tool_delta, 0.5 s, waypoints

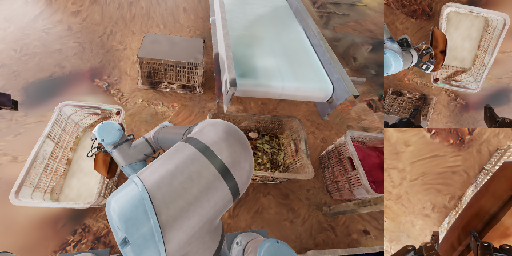R -285 788 361, -20 94 29, -85 -2 -52, 47. L -411 339 238, -5 87 48, -99 2 -13, 88. Camera 1102, 6 86 51, 100 -6 0

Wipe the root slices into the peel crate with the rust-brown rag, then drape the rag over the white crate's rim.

R492500417500500500534 L500500500500500500501
